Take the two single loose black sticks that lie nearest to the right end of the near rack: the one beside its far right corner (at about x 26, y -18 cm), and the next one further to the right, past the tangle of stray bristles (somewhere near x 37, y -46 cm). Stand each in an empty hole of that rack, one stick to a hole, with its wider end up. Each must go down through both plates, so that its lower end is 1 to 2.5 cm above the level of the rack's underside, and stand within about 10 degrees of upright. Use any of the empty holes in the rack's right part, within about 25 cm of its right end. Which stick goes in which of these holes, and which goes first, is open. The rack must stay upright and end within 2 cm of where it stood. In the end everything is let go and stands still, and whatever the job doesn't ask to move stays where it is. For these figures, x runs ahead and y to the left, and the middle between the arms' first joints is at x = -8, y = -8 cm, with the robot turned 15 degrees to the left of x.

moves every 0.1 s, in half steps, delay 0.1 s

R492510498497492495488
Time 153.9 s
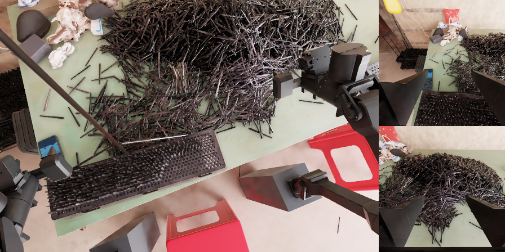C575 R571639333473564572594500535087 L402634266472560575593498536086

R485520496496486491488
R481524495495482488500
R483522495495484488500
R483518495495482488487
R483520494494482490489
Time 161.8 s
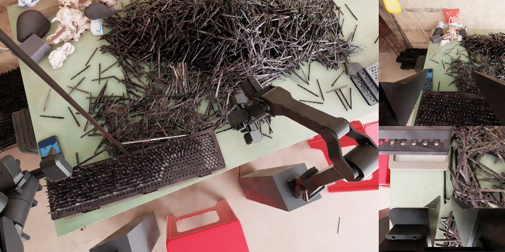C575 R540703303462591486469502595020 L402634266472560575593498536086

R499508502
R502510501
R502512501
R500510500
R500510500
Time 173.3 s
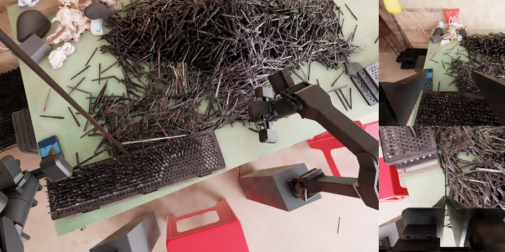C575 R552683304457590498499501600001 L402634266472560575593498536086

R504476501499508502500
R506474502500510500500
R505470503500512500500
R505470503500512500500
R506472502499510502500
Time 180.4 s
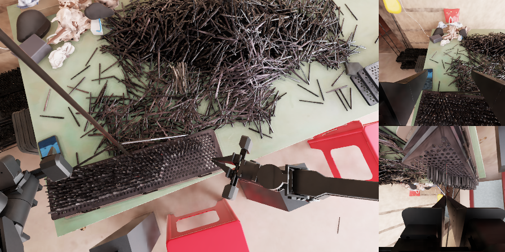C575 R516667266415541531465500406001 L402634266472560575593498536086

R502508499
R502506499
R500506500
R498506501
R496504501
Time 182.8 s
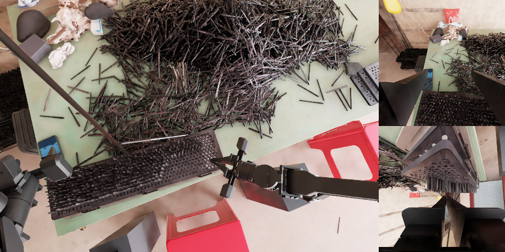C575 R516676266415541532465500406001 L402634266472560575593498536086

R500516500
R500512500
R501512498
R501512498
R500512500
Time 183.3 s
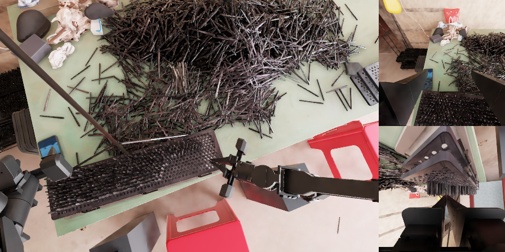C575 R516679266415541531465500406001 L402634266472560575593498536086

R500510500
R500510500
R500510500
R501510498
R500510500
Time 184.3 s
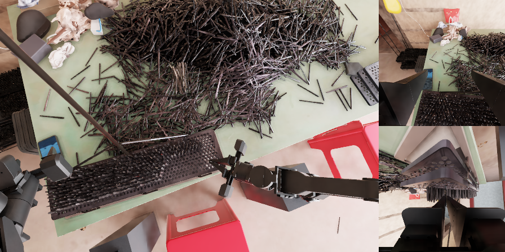C575 R516683266415541532465500406001 L402634266472560575593498536086

hold
hold
hold
R502502501500502500521
R502502499500500500521
R502500499500500500512
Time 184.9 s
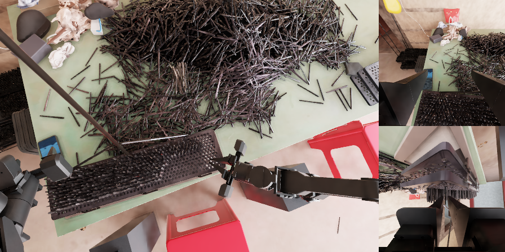C575 R516684266415541532465500406017 L402634266472560575593498536086

hold
R507488498
R514478495
R509484496
R507482498
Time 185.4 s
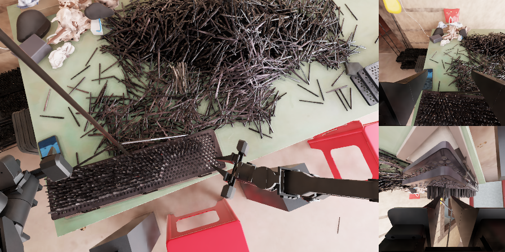C575 R518682265415542531466500406021 L402634266472560575593498536086

R505474497
R507468498
R507470498
R507472498
R504476499
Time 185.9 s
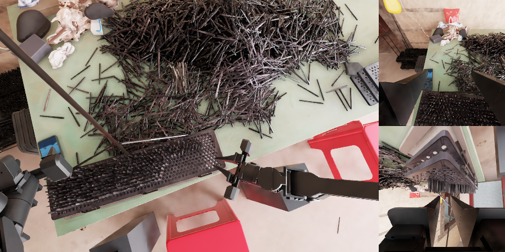C575 R519675265415541531465500406021 L402634266472560575593498536086

R503476497
R502472499
R504470499
R505472497
R503470497
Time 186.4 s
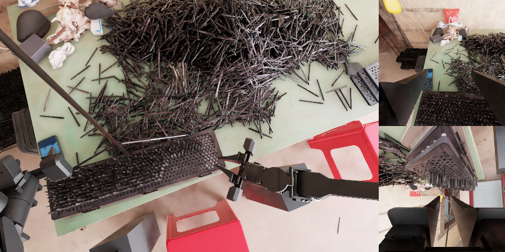C575 R520669265415541532465500406021 L402634266472560575593498536086

R502468499
R502472499
R502486501
R502494501
hold
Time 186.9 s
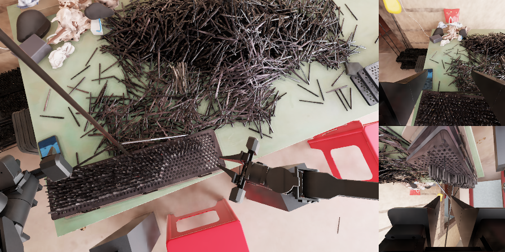C575 R521663264415541531465500406021 L402634266472560575593498536086

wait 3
R500500500459518516500
R500502500420536531500
R500498500399546538500
R499498502399546538500
R500498500399546538500
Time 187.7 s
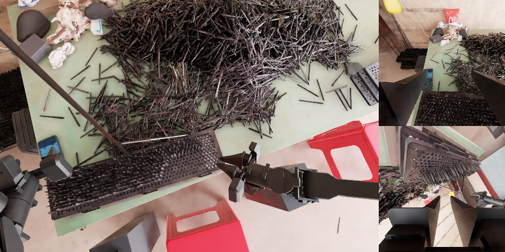C575 R520663264414541532450447431021 L402634266472560575593498536086

R500498500397546537500
R498498499397544537500
R498498499399546538500
R500500500399546538500
R500498500399546538500
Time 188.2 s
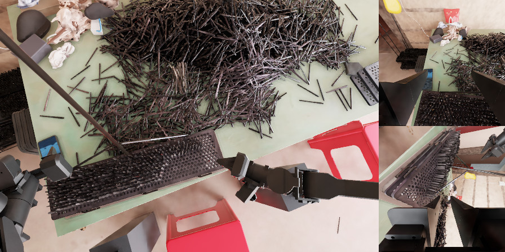C575 R520662264414540532465409520021 L402634266472560575593498536086

R499500502397546537500
R500498500397546537500
R500498500440526524500
R499500502481510508500
hold
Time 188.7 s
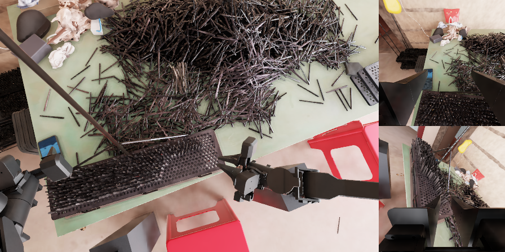C575 R520661266414540532505443582021 L402634266472560575593498536086

hold
hold
R499500502498502499500
R500502515494506498500
R501506527488514497500
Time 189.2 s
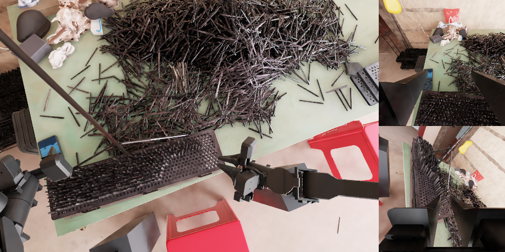C575 R520661266415540533504442582021 L402634266472560575593498536086

R503508544483524495500
R504514555476532496500
R509516568472540495500
R515520578466546495500
R522522589464552495500
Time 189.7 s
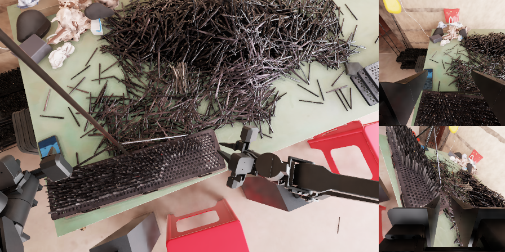C575 R522665279427551545524458587021 L402634266472560575593498536086

R532526597461558498500
R540528601461564500500
R551530604460570502500
R562532603460574502500
R573534602462578504500
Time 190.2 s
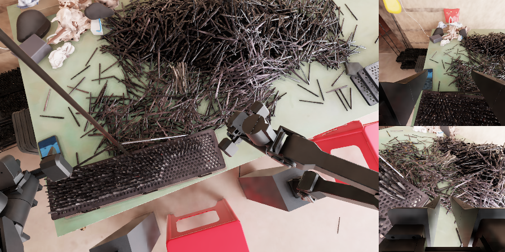C575 R533672305456569557570486570021 L402634266472560575593498536086

R582536596464582505500
R592536592466586505500
R598536583469584506500
R604534575473584509500
R608534563473582507500
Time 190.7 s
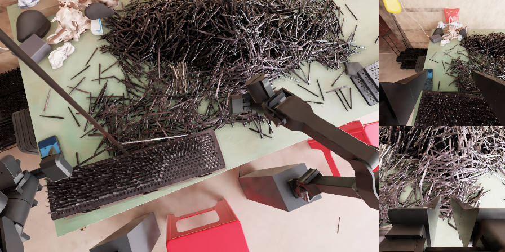C575 R559683329497586551600504500021 L402634266472560575593498536086

R606532553478580507500
R603530541480578505500
R599530532482572504500
R590526526484564504500
R582524517489558503500
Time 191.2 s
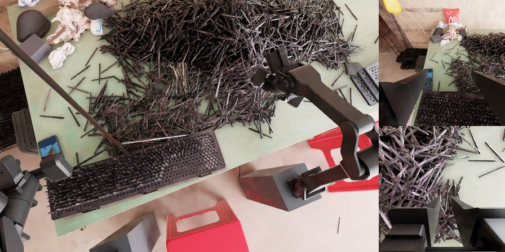C575 R585690338520594529578502438021 L402634266472560575593498536086

R569518512491550502500
R554516506491540502500
R541512502494528500500
R522508502496516501500
R510502501498506499500
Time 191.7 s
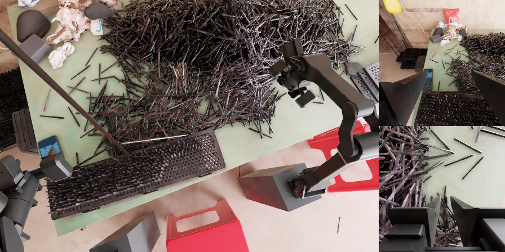C575 R597694339526595516556499417021 L402634266472560575593498536086

hold
hold
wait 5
R502512501
R505522503
R505528503
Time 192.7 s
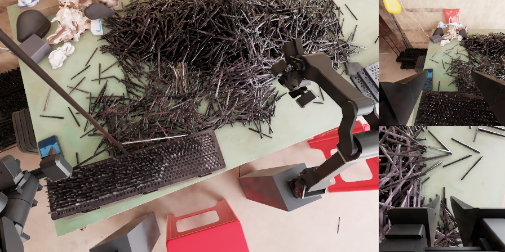C575 R598695339526595515555498417021 L402634266472560575593498536086

R505524505
R505522503
R504520501
R504520501
R503516503
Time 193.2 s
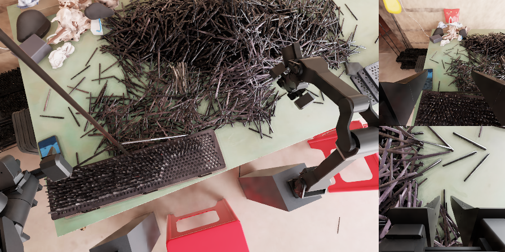C575 R599701340527595515555498417021 L402634266472560575593498536086

R501514502
R501512502
R502512501
R501510502
R501510502
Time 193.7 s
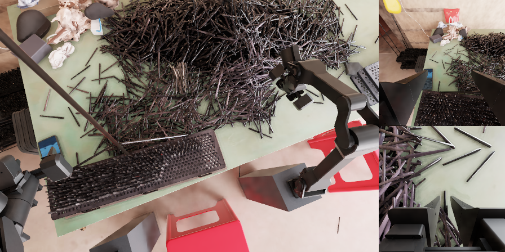C575 R600705340527595515555498417021 L402634266472560575593498536086

R499508502
R500510500
R500510500
R500510500
R500510500
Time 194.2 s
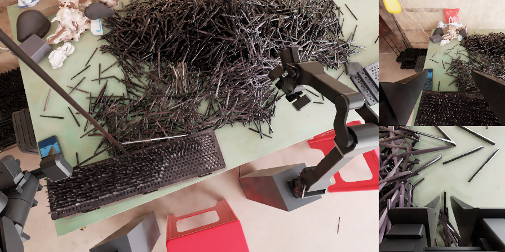C575 R600707340527595515555498417021 L402634266472560575593498536086

R502508501
R500510500
R500510500
R499510502
R500506500
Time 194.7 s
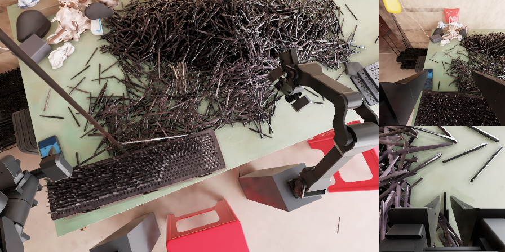C575 R600709340527595515555498417021 L402634266472560575593498536086

hold
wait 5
R500502500500500500495
R500502500500500500495
R500502500499500502492
R502500499500500500494
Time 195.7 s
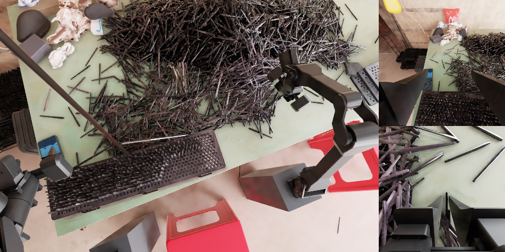C575 R600709341526595516555499417014 L402634266472560575593498536086

R501502498500500500495
R503502497498500499496
R500500500500500500495
hold
hold
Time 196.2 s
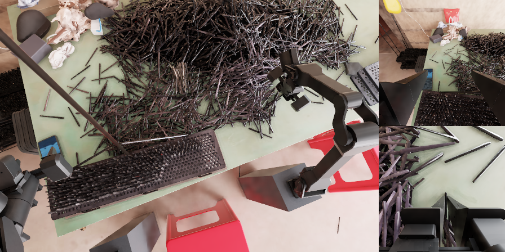C575 R600709341526595517556500417003 L402634266472560575593498536086

hold
R511498505500502500506
R522494512
R525492515500504500500
R526494513500506500500
R528494513502510501500
R525494515504510501500
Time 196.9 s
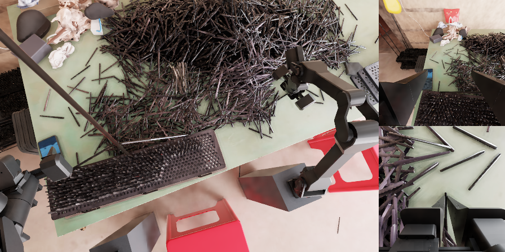C575 R605709342527595514553497415003 L402634266472560575593498536086

R526494513502510501500
R518494511502508501500
R517494506502512501500
R517496505502514501500
R516494502502516501500
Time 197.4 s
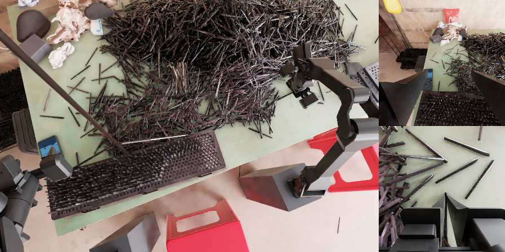C575 R611709343528596510543497410003 L402634266472560575593498536086

R516496502502514499500
R514496504502512499500
R514496504504512501500
R510496501502514501500
R511496499502514501500
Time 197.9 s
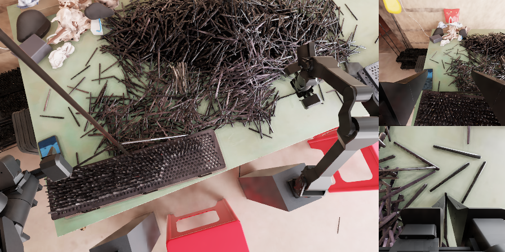C575 R615709343529595507532497405003 L402634266472560575593498536086

R510496501502512501500
R510496503502510499500
R508496502502508499500
R508496502502508501500
R508496502502510501500
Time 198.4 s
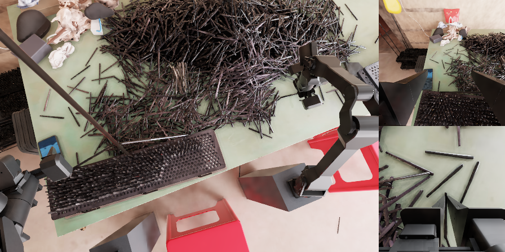C575 R617709342530595505525497403003 L402634266472560575593498536086

R508496500502512501500
R508496500502512501500
R508496500502512501500
R506498500502512499500
R507498498502512499500
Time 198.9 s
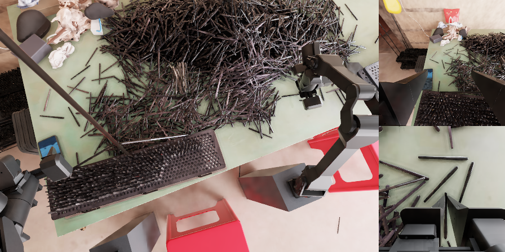C575 R619709341530595502516497401003 L402634266472560575593498536086

R508498500502510499500
R506496502502506501500
R503498503
R501496504
R499498504
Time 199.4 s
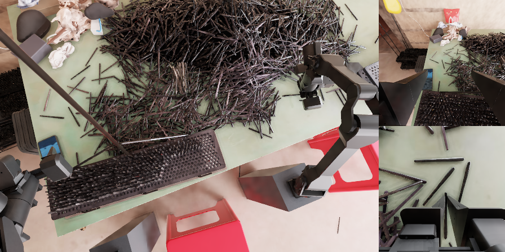C575 R620709340530595501510498401003 L402634266472560575593498536086

R501498504
R501496502
R501496502
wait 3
R498498501500500500514
R500500500500500500512
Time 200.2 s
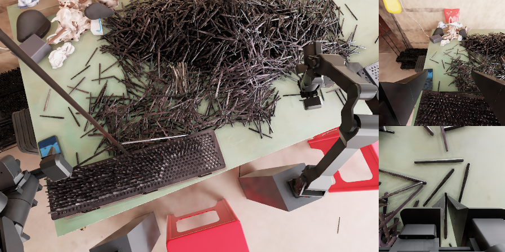C575 R620709341531595501510498400005 L402634266472560575593498536086

R500500500502500501507
hold
hold
hold
hold
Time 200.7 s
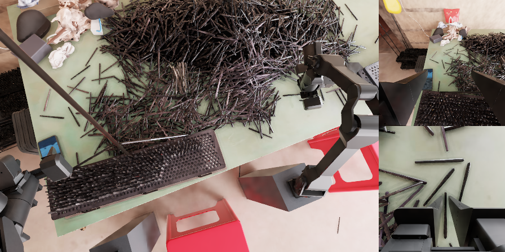C575 R620709341531595501510498400012 L402634266472560575593498536086

R489492501
R480486499
R476482498501500498500
R478482496
R476486498501500496506
R474490497499500496506
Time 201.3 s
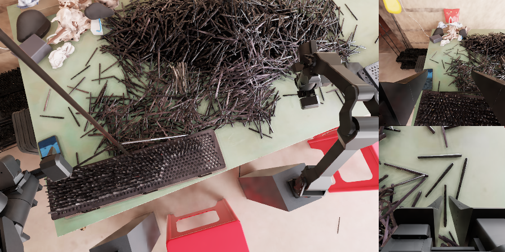C575 R615706340532595501510498400014 L402634266472560575593498536086

R474494497
R478494498501500496500
R480496497
R482496497501500496500
R486498498
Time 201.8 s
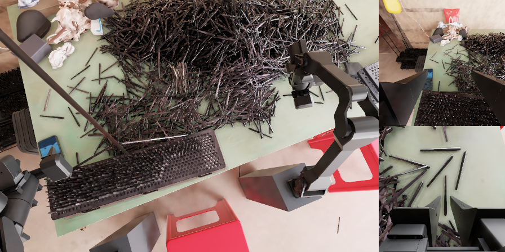C575 R610704340534594502510498401018 L402634266472560575593498536086

R488496499501502498500
R488496499501502498500
R488498497
R490498499499500496500
R492498500
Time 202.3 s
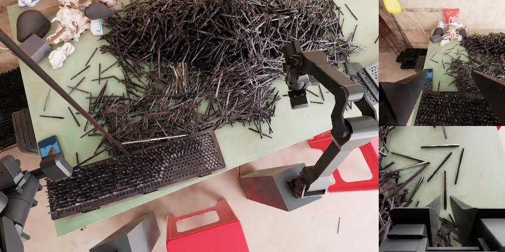C575 R606703340536593502509498400018 L402634266472560575593498536086

R492498500
R490500497
R492498500
R490498499501500498500
R492498498
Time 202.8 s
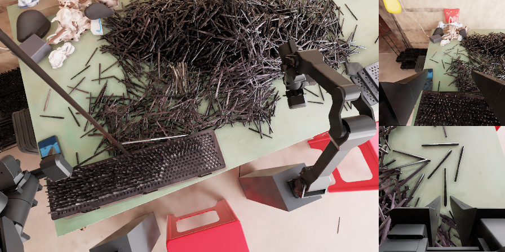C575 R604703339538593502509498400018 L402634266472560575593498536086

R492498500
R492500500501500498500
R492498500
R490498497
R490498497501500498500
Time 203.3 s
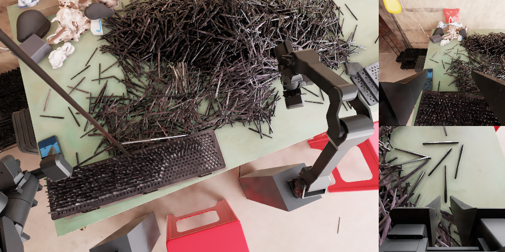C575 R602702339539592502509499400018 L402634266472560575593498536086

R496500499
hold
hold
hold
hold
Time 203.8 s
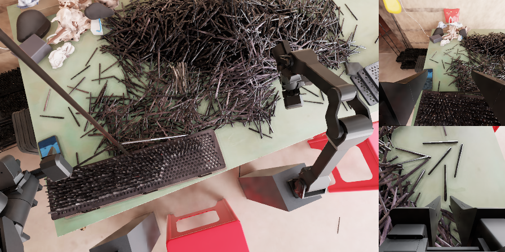C575 R601702339540592502509498400018 L402634266472560575593498536086

hold
R502506499
R501512498
R502514501
R501514498
R500510500
R502510501
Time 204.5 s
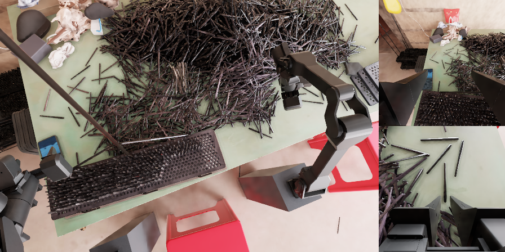C575 R601705339540592502509498400018 L402634266472560575593498536086

R502508501
R502508499
R502508501
R500506500
R500506500
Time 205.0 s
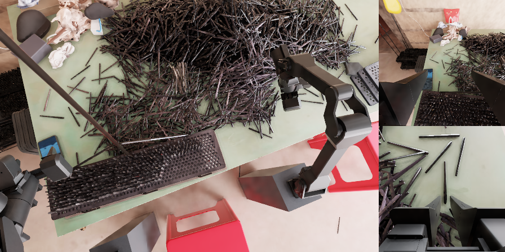C575 R602707339540592502509498400018 L402634266472560575593498536086

R500508500
R500510500
R500508500
R501510498
R502508501
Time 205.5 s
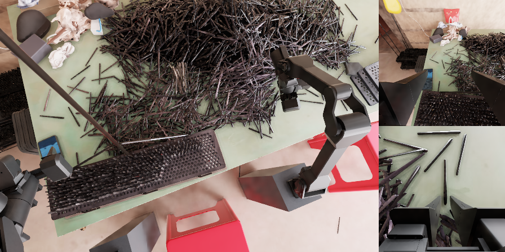C575 R602709338540592502509498400018 L402634266472560575593498536086

R499504502
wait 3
R500502500500498500495
R500502500500498500495
R500502500500500500493
R501502498498500499495
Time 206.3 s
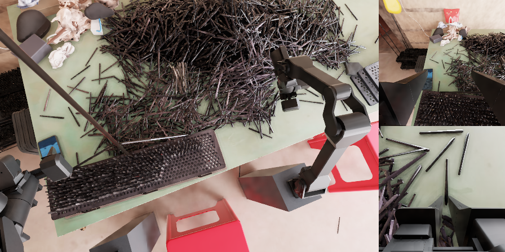C575 R602709339540592504510500400011 L402634266472560575593498536086

R501502498498500499495
R501502498500500500496
hold
hold
R501488498498498499506
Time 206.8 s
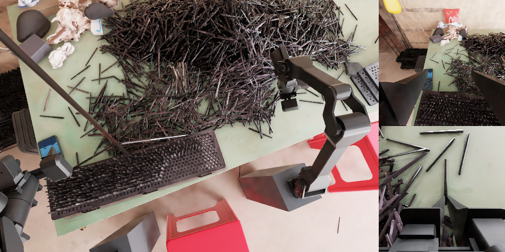C575 R602709340540592504510500400003 L402634266472560575593498536086

R501476498498496499500
R500468500
R499470504502496501500
R499470504502492501500
R501468504500490500500
